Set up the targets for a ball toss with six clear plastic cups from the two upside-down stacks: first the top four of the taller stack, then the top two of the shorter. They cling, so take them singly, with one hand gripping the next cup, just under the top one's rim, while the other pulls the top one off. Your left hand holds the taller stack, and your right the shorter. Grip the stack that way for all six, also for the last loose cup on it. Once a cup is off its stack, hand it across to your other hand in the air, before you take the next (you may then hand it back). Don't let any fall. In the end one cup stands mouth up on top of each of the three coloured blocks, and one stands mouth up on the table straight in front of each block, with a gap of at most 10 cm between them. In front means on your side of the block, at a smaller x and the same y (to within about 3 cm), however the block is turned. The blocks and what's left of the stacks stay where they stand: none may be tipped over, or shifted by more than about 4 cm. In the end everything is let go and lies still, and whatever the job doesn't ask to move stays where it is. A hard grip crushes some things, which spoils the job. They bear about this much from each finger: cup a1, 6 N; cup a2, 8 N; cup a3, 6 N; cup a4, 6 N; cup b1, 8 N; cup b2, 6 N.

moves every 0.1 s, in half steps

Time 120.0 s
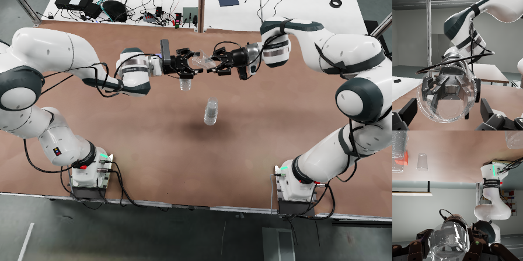C566 R514688414403521484516500401054e621609333 L512680413599502515515499401089e380606337

L502502500500500500473
L502502500500500500473
L502502500500500500473
L502502500500500500490
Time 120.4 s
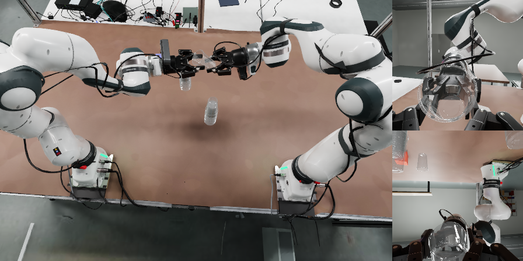C566 R514688414403521484516500401054e621609333 L512680413599502515515499401062e380606337

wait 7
L498496496
L492492496
L486486495
L482482495
R500500502500500500536 L464478494
R500502502500500500536 L446476493
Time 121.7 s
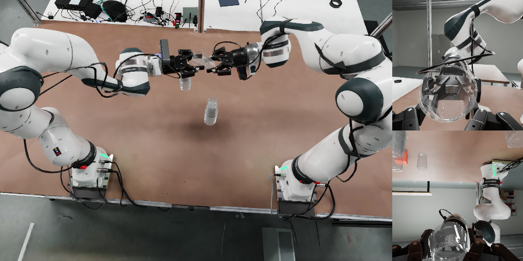C566 R513688413403520484516501401061e621609333 L511679413599502515515499401062e379606336

R520500505500502500535 L422482498500502504500
R536496508500502500522 L406490503500506508500
R557492509500500500510 L399508515501510512500
R570488506 L399520527499514514500
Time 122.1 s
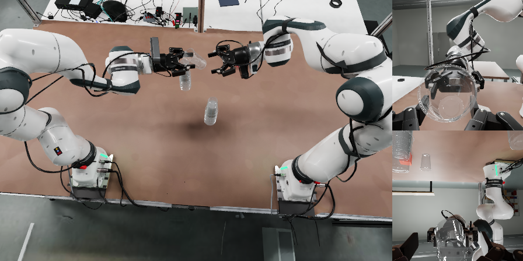C566 R517687416403520486514501401089e622609333 L500679415599505514514502401062e373605333

R578484498 L406528533499516516500
R564488489 L433522525497512512500
R557490485498494498500 L437526527497512512500
R551494481498494498500 L437530527497514516500
